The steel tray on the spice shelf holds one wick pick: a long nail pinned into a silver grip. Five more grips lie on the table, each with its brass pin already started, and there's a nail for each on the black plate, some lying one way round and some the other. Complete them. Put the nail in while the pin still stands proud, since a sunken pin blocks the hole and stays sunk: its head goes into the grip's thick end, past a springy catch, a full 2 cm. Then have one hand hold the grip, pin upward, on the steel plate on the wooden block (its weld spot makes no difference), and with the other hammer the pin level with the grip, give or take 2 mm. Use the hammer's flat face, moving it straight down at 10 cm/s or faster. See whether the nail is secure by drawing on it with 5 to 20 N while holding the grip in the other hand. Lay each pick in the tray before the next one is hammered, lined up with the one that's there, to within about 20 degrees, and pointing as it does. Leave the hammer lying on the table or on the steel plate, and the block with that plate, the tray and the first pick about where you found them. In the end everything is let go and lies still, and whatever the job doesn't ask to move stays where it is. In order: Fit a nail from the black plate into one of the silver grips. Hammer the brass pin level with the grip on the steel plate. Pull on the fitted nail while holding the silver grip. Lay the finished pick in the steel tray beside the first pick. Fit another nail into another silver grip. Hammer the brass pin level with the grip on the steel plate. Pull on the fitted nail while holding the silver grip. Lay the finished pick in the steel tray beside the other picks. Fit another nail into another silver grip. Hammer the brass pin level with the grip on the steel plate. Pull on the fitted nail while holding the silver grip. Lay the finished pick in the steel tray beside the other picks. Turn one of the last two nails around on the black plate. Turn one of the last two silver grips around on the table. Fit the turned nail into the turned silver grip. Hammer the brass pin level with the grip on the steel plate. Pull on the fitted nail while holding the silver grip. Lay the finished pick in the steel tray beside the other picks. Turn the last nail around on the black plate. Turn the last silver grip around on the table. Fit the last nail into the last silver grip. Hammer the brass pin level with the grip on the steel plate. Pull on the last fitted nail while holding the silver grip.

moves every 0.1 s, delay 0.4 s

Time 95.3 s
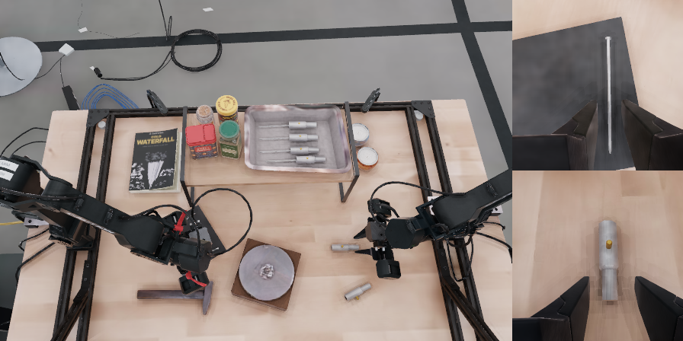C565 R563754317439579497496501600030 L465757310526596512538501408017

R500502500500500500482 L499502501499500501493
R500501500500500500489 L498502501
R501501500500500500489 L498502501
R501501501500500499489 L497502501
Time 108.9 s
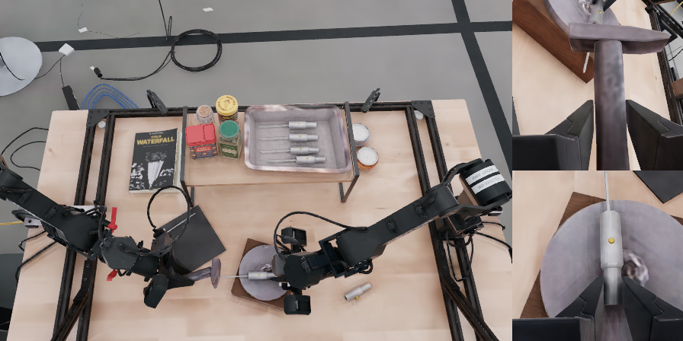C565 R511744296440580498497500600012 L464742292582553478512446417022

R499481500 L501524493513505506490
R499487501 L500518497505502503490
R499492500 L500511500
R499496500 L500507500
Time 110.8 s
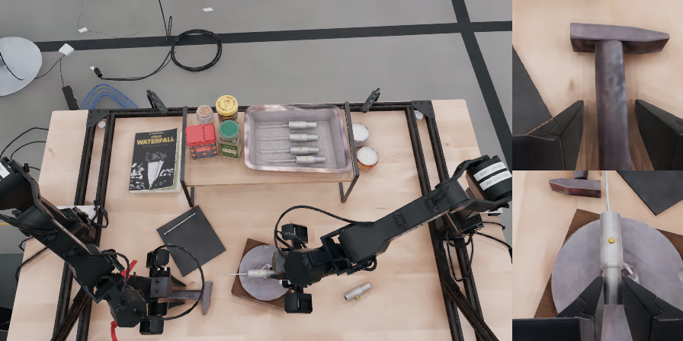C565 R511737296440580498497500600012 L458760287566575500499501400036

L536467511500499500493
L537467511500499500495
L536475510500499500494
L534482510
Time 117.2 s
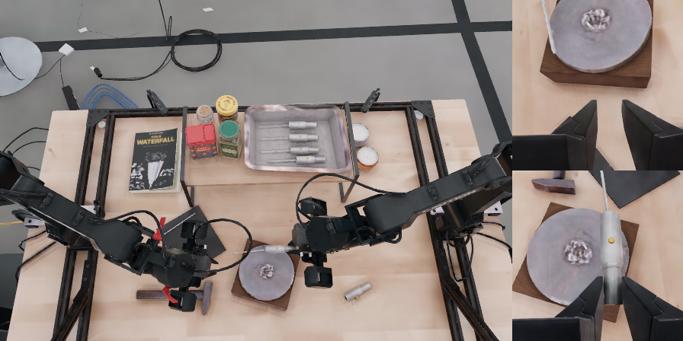C565 R521725310440580498497500600012 L478737300559580507480523405017

R520475557 L481512522524537517500
R519482559500500499490 L481512522523539518500
R518491560500499498490 L480513524521541518500
R518497561 L480513523519544519500
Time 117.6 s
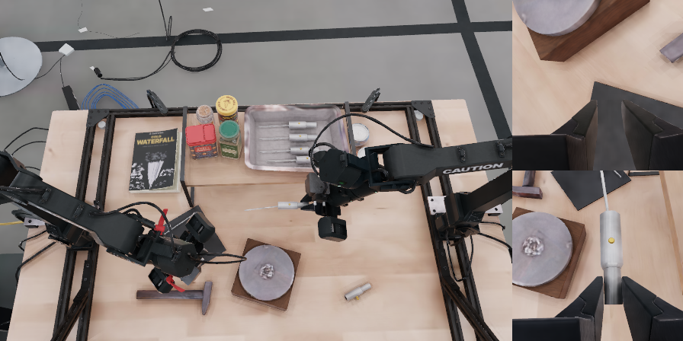C565 R528712332442582498498501600012 L471741308545588516434545440017

R517503561500500498490 L479514525516545519500
R515506560 L479514524513546519500
R510506545 L480514523510545518500
R507504531 L481512522507545517500
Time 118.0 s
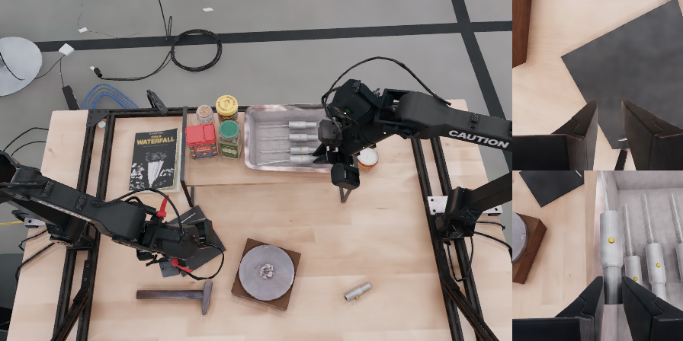C565 R534705356443582497498502600012 L464746317531593519405532498017

R503503512 L485509517504534513500
R501501504 L490506511502523508500
L496503504501510503500
L498502501500503501500
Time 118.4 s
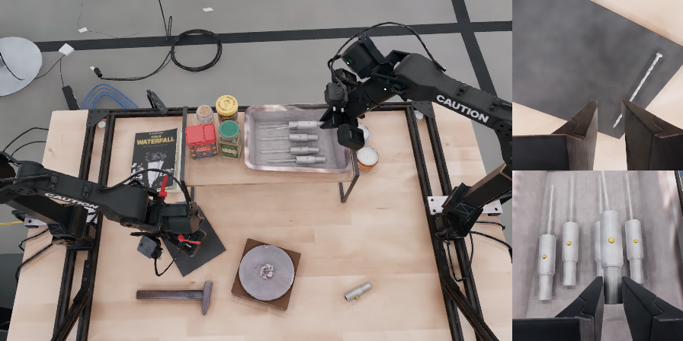C565 R539707377444583497498502600012 L455751325518597516420505559017

hold
hold
hold
hold
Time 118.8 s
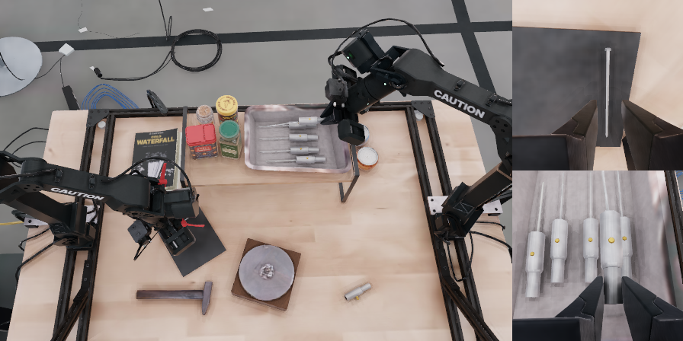C565 R539708380444583497498502600012 L452753328512598513440497580017

R500506500 L503504503
R500511500 L507507506
R501519499501500499490 L510513507
R501523500 L510517507
R500520500 L506514504
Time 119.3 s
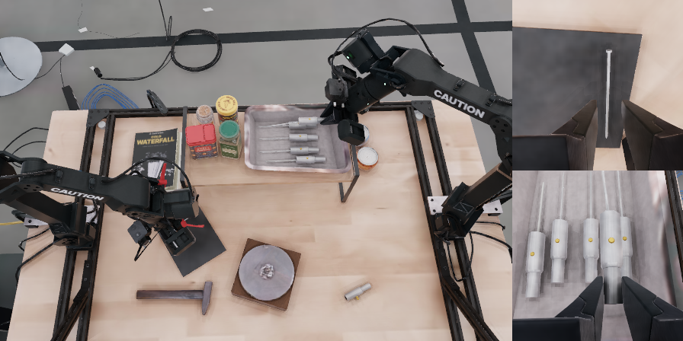C565 R539708380444583497498502600012 L452754328512598513439497579017

R500515500 L501509501
R500508500 L499504499
R500505500
R500503500500500500514 L499502500500501501484
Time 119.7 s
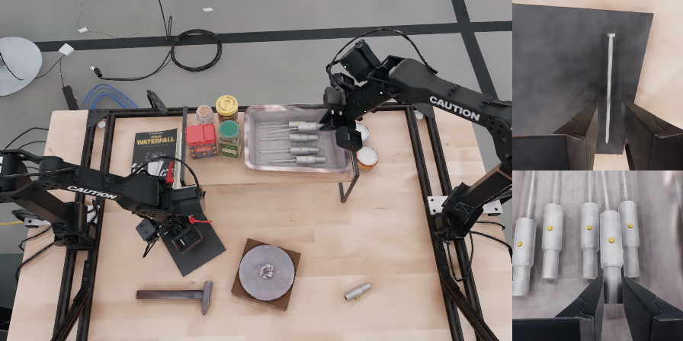C565 R540715379445584497498502600012 L455759331512598513438497579017

R500502500500500500505 L500502501500500501484
L500501501500500501493
L501499502
L500499501
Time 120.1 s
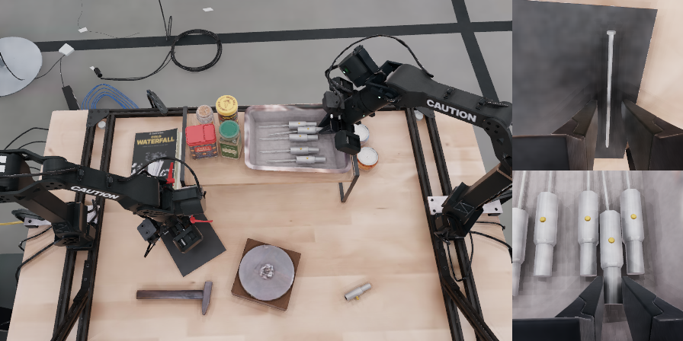C565 R540719379445583497498502600012 L455760331513598513439498579012

hold
hold
hold
hold
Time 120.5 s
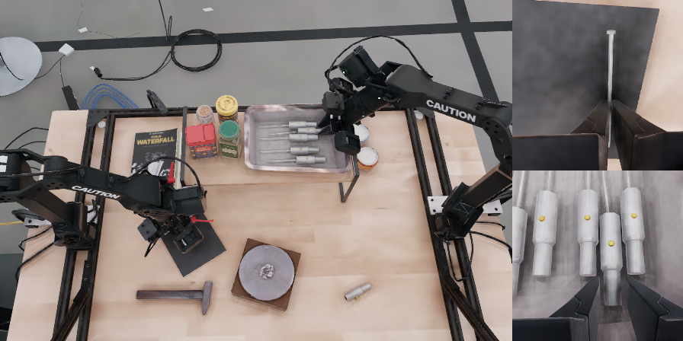C565 R540719379445583497498502600016 L455760331512598512439498579002

R500493500 L500494500500499500500
R500486500 L500489499500498500500
R501477493501496498500 L503484494497486500500
R503471485500492496500 L504482488494475500500
R506476466501482491508 L506486481492461500500
R510485452502475486508 L506493478491453501500
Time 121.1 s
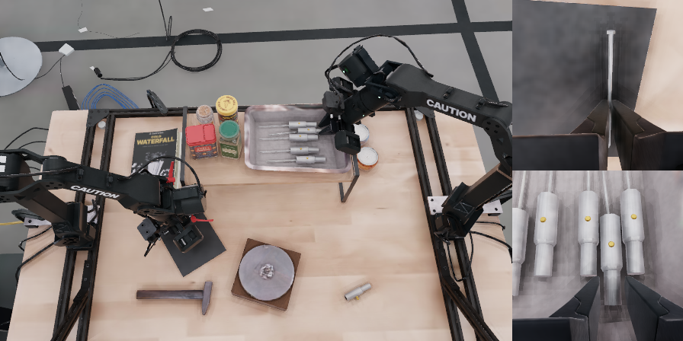C565 R540718379445584497498502600016 L455759331512599512439497579002

R513494441504469483513 L507497477491448503500
R514497438506467482509 L507498477492448504500
R514503436509465482513 L507499478495448505500
R515508437511465483509 L507499479496448506500
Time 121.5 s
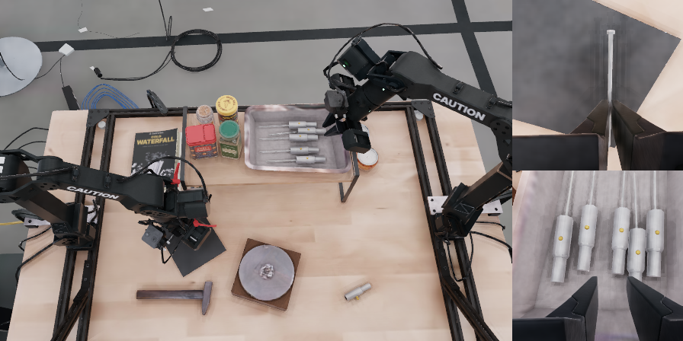C565 R541708370454588489481502598021 L457753326506599510413501549002

R515516440513465485513 L507499480498448506500
R515523443515465486509 L507500482500448507499
R515532446517465488513 L507501486502448507499
R514536448518465490509 L507502489504448507499
